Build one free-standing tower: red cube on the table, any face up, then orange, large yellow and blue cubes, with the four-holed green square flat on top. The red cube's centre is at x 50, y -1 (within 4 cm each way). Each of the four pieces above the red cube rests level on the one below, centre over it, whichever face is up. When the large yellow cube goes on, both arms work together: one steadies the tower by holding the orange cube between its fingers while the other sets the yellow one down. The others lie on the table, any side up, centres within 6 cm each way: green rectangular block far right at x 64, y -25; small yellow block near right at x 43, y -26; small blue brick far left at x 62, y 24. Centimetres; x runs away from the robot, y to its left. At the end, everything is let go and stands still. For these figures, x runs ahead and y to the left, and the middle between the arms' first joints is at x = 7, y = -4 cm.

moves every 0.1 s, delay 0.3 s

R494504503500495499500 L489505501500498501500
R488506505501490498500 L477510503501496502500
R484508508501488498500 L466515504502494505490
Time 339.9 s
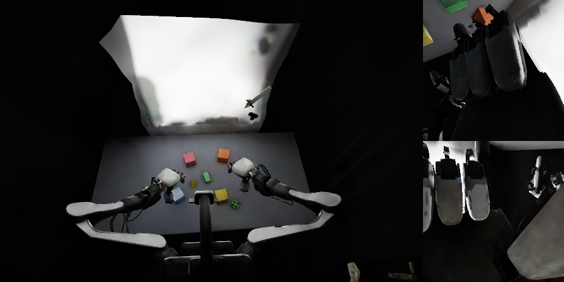C558 R536785365442578475547507412096 L461787354563573475538498592094

R484508509501488498500 L462516506502493505490
R489507509502491498500 L470513505501495504493
R488507509502491498491 L469513505501496505487
R486508508502489497491 L467515505501495504488
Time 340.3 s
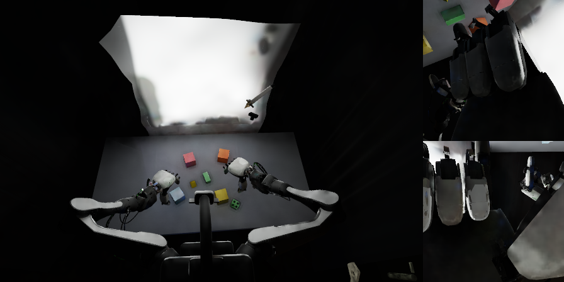C558 R532787366447579468558506419096 L453791354563575479533499594091

R485508509502488498494 L465516505501494504492
R484508510502488498491 L465516504501494504487
R484508512503487498493 L465516504501494504489
R482507511503487499495 L466516504501495505492
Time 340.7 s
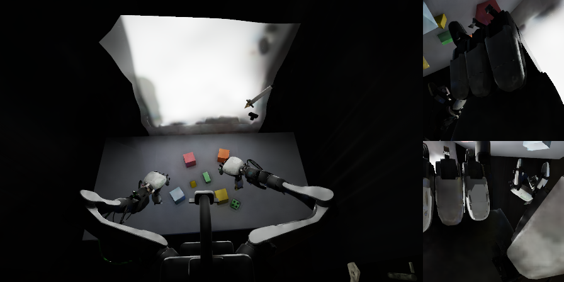C558 R527791369455581461570504428090 L441796355561578484526500597078

R481509511503486498492 L466517504501495505500
R479510512503484498493 L466517504501494504500
R482507510503488499495 L473513503501496503500
R480508510503487499492 L476512503500497503500
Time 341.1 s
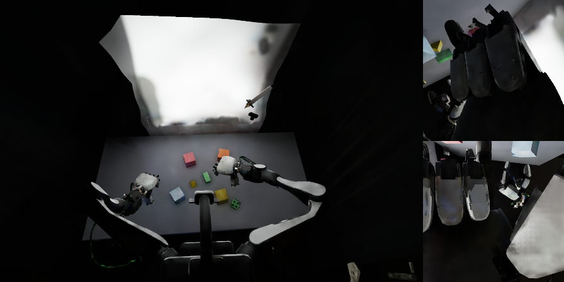C558 R521795372466583456581503442082 L428802356558581490518500598067

R478511511503483498493 L475512504500496503500
R474512513504480498492 L483509503500497502500
R472512513503480499495 L493504501
R474511512503482499500
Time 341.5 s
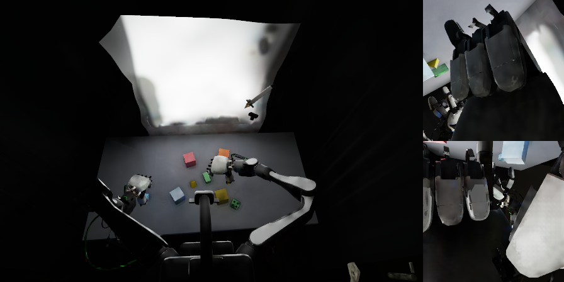C558 R515799375477586454591502459073 L418807356555583493511501599067

R479510511503485499500
R483508509502488500500
R489504506501493500500
R492503505502494500500
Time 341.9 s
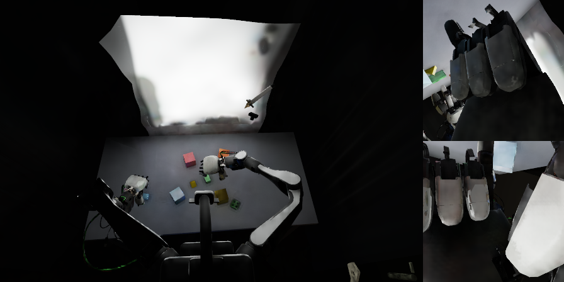C558 R506804379492588454599501483068 L414808357554584495509501600067

R492503504502493500500
R492503504502493500500
R491502504502494500500
R492502504501495500500
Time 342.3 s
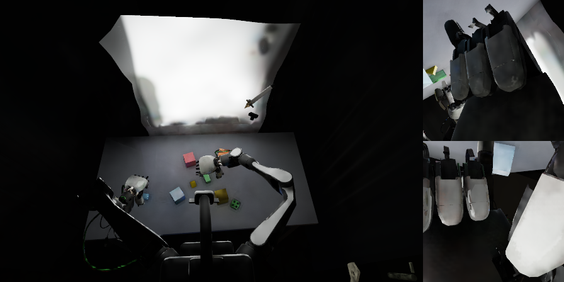C558 R502806381497589455600501494068 L415808357554584494509501600067

R493503504501494500500
R493503504502494500500
R495501502502497500500
R497499501
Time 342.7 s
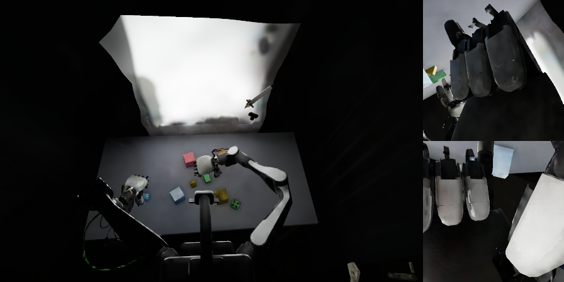C558 R499808383500590456600500502068 L414808357554584495509501600067

hold
hold
hold
hold
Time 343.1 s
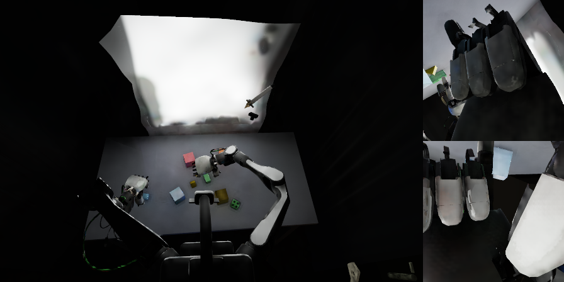C558 R498808383502590457600500505068 L414808357554584495509501600067

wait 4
R500507499
R498515497
R499519496
R499519497
R499514499
R500511499
R500506499499500500460
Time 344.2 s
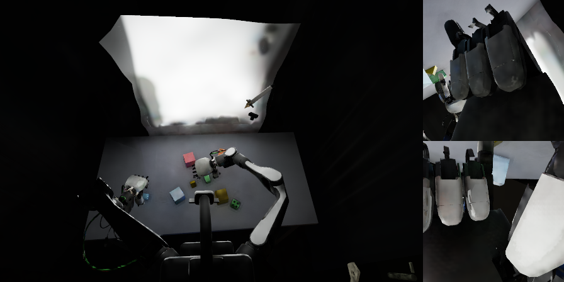C558 R498813383503591458600500506068 L414808357554584495509501600067

R500503500499500500460
R499501500499500500460
R499500499499500500465
R499500499500500500476
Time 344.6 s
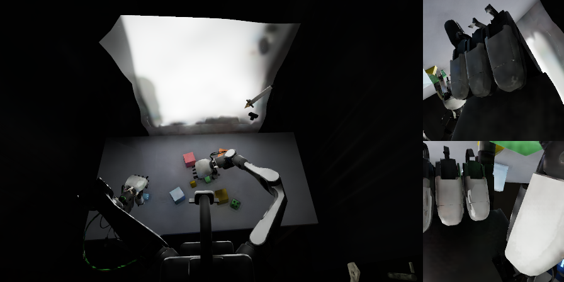C558 R498816383503591458600500506046 L414808357554584495509501600067

R499501499500500500477
R500501499500500500477
R501489500500502500490
R501477500500505500490
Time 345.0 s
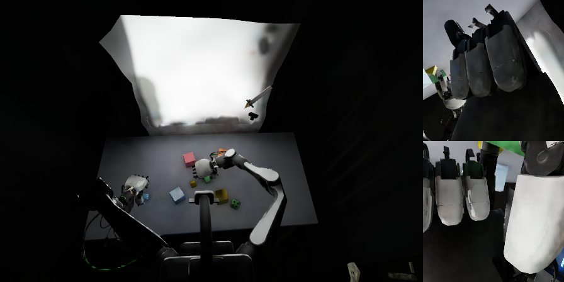C558 R498817383503591458600500506028 L414808357554584495509501600067

R508467506500510501490
R517463513501515501490
R526470518502516500490
R530476520502515500490
R527482518501513499490
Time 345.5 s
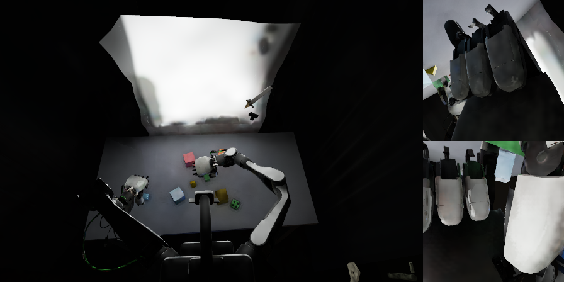C558 R498808383499590456600500497028 L414808357554584495509501600067

R528487519501513499490
R529488521501514500490
R529491520501513500490
R531493521501514500490
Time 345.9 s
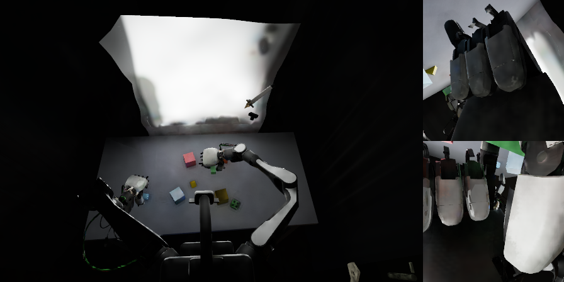C558 R508800391491590458597499477028 L414808357554584495509501600067

R532495522500514500490
R532496522501514500490
R534499523501515499490
R535502522500515499490
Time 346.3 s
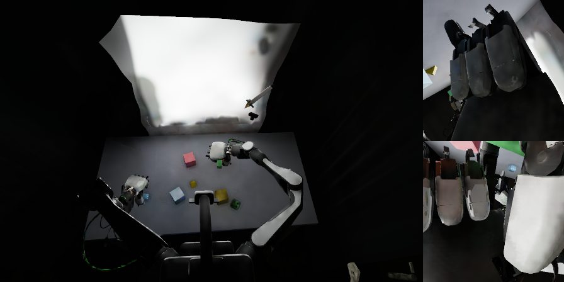C558 R517797398484590460592500461028 L414808357554584495509501600067

R532503521500513499490
R532506521501514499490
R533509522501515500490
R532510519500514499490
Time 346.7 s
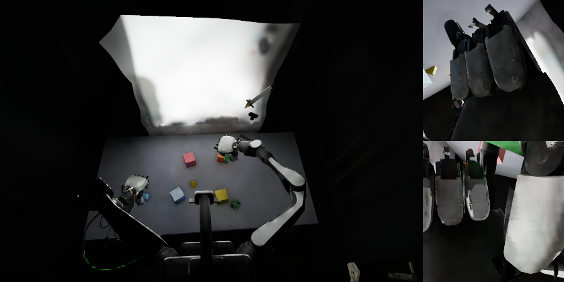C558 R528796406477590464584500445028 L414808357554584495509501600067

R531514519500514498490
R528519519501514499490
R524520515500512499490
R517522510499511499490
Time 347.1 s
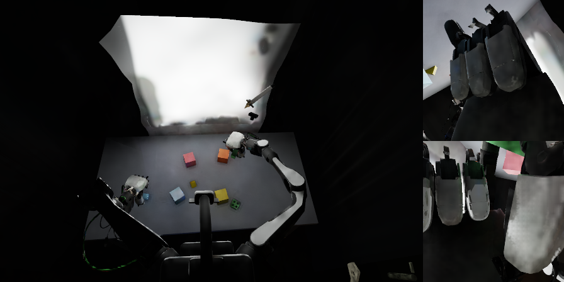C558 R540799414470590469572500430028 L414808357554584495509501600067

R511520508500509499490
R506518504500507499490
R504516502500506499490
R503511502500504500490
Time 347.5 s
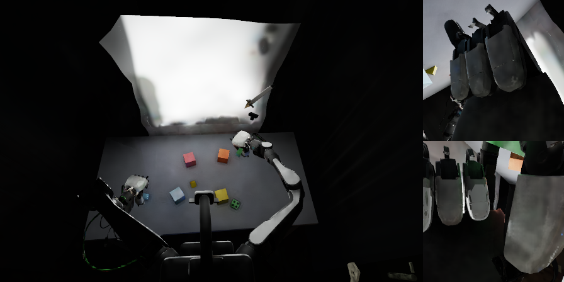C558 R547807420465590475559500419028 L414808357554584495509501600067

R503509501
R502508501500502499490
R502508501
R500508500
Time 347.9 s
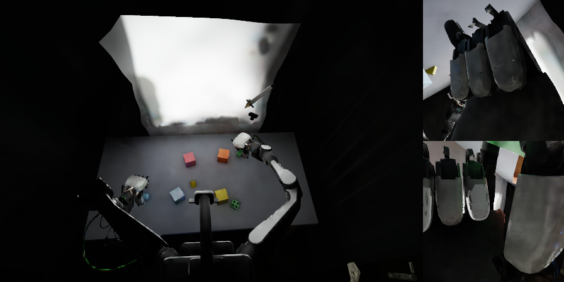C558 R549812421464590477554500416028 L414808357554584495509501600067

R501508500
R501507500
R501504501
hold
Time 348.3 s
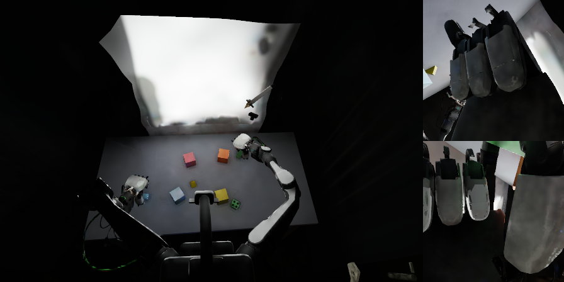C558 R549815421464591478552500415028 L414808357554584495509501600067

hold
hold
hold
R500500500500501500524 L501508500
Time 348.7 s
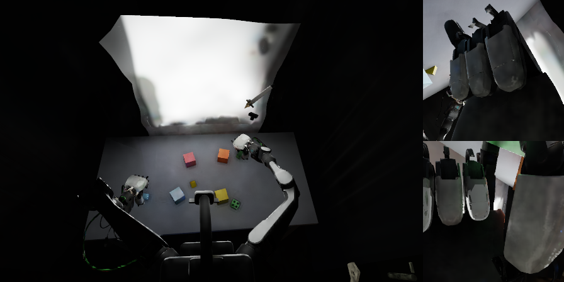C558 R549816421464591478552500415028 L414808357554584495509501600067

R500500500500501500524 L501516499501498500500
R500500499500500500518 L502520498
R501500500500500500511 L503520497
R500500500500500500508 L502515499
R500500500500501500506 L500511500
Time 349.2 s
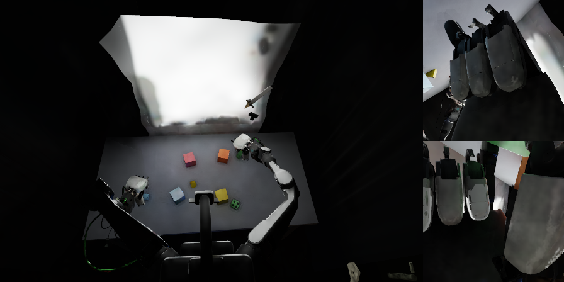C558 R549816421464591478552500414036 L414812357554584496508499600067

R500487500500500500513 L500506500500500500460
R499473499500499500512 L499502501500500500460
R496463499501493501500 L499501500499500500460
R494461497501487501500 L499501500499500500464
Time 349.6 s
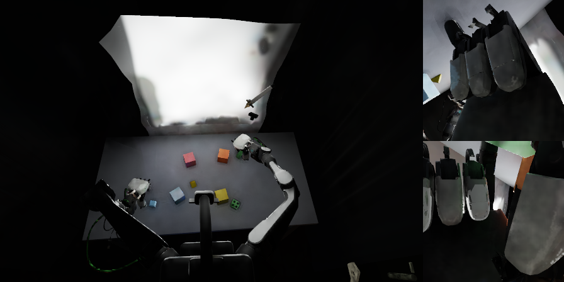C558 R549816421464591478551499414043 L415817357555584496508500600060

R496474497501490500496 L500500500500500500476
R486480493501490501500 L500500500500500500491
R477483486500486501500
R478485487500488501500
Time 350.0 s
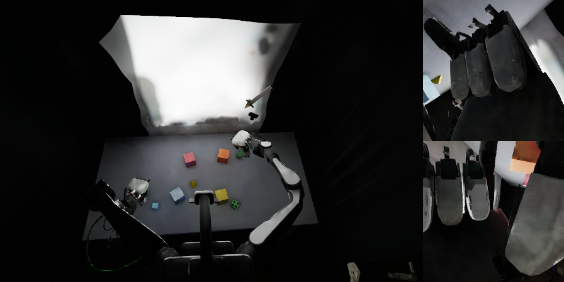C558 R547804420467591474561499420049 L415817357554584496508500600006

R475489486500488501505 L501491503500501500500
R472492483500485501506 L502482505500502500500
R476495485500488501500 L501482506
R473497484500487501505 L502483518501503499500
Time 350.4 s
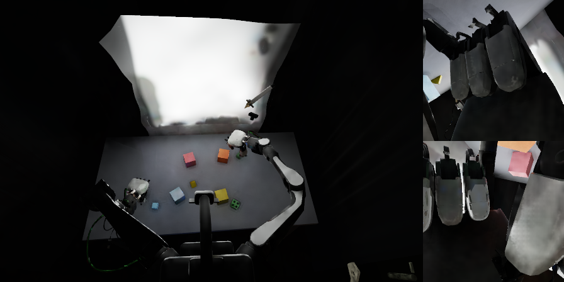C558 R540798415471591469573500431048 L415817356554584495508501600000

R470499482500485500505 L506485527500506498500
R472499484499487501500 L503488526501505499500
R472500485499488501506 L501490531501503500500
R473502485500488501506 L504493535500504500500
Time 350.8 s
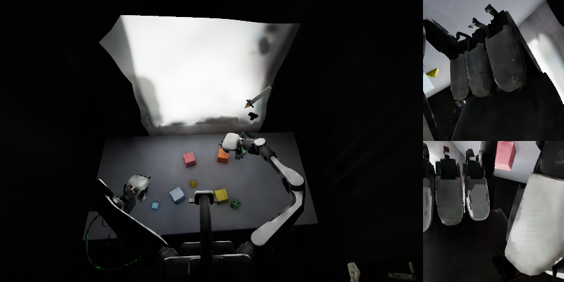C558 R532797409477591465583499444048 L417812360556582491513502599000

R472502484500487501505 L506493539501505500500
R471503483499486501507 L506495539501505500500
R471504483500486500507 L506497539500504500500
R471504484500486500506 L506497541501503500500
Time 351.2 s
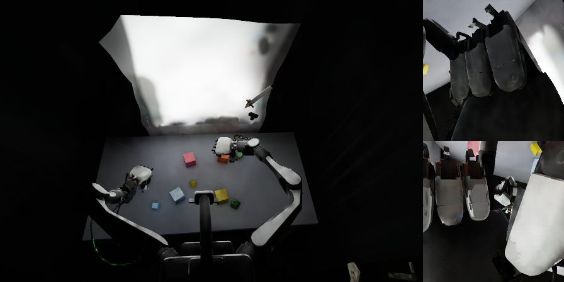C558 R523798403483591461591500459050 L419808372556582487520501598000

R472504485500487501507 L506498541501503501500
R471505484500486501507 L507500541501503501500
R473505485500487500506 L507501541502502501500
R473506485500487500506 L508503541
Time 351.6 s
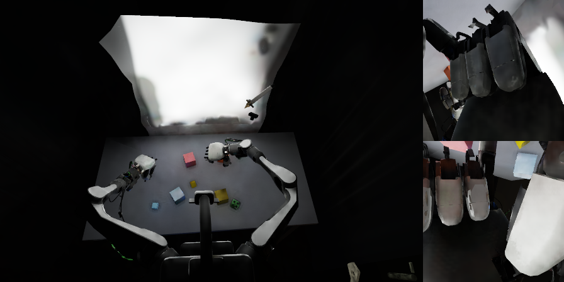C558 R512799396491590458597499477053 L421807386555581483527502596000

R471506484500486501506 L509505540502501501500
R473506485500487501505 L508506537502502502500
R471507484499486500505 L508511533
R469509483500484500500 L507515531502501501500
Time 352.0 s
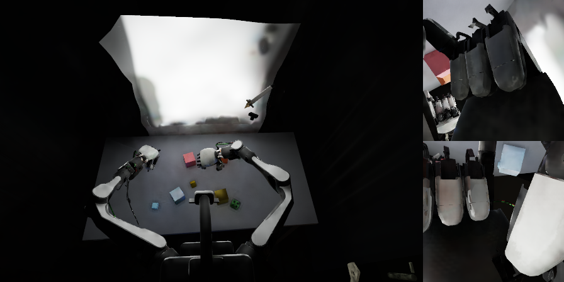C558 R502802390498590457600500495055 L424808400554582482530501595000

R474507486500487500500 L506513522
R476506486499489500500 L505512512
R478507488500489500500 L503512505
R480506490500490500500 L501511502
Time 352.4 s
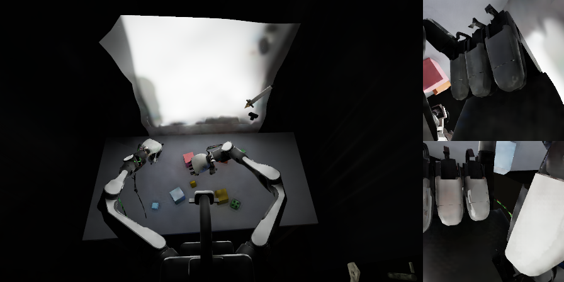C558 R492804383506590458599500515056 L426812412552583482532501595000

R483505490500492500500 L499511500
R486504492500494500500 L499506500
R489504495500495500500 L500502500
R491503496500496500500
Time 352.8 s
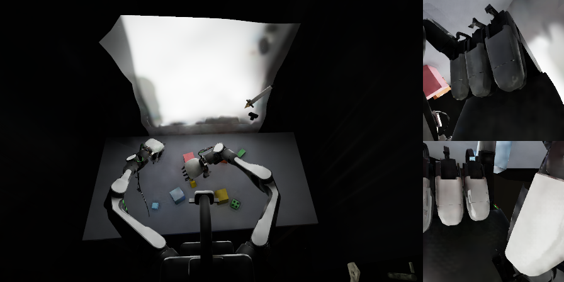C558 R485807378512590459596500528057 L427816414553583483532500595000

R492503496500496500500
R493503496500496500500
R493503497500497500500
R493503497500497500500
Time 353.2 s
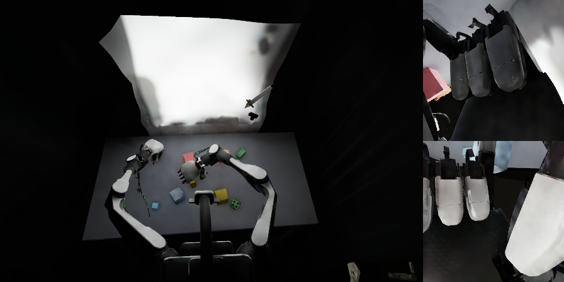C558 R481808376515590460594500535057 L427817414552583483532500595000

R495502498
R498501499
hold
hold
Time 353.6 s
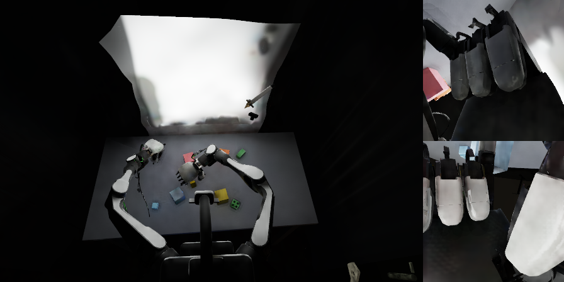C558 R478809375516590460592500538057 L427817414552583483532500595000

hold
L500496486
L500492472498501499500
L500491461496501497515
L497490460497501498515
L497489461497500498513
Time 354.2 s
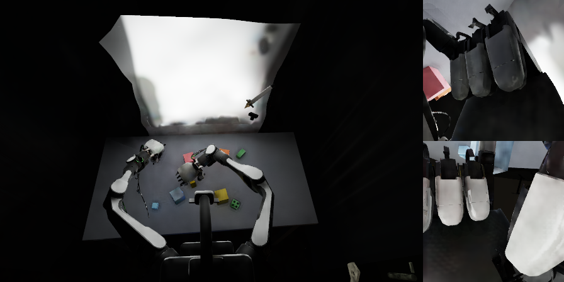C558 R478809374517590460592500539057 L427816412553583483532499595000

L499489460498500499526
L500489460498499499524
L501490458498499498518
L501493469498499498512
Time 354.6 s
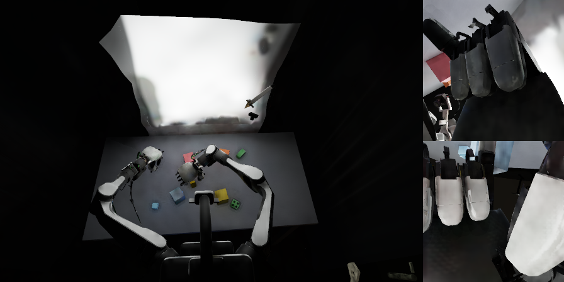C558 R478809375517590460592500539057 L427812398554582481532501595009

L501493469498499499526
L501492466499498500524
L502491460499497500518
L502494470499498499511
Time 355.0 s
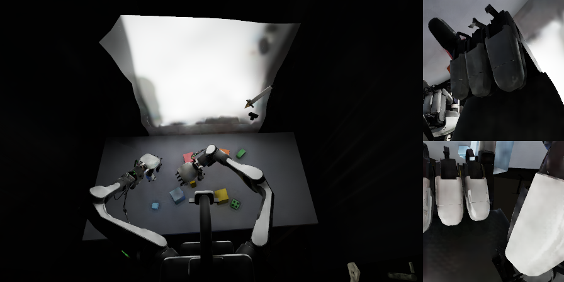C558 R478809374517590460592500539057 L427809385556580481531501595027

L502494469499497499522
L501494465500496501520
L502494458499496501516
L504495469499497500510
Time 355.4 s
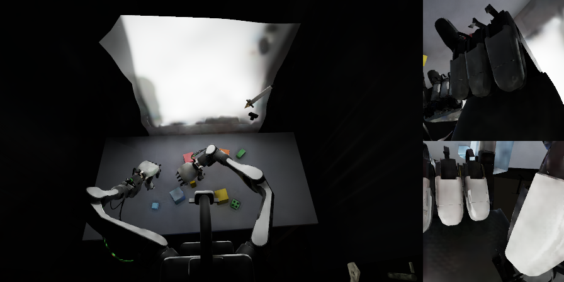C558 R478809374517590460592500539057 L427806374557581483527501596044

L503497469499496500507
L502499468500495501506
L502500466500495501505
L504500471500496500505
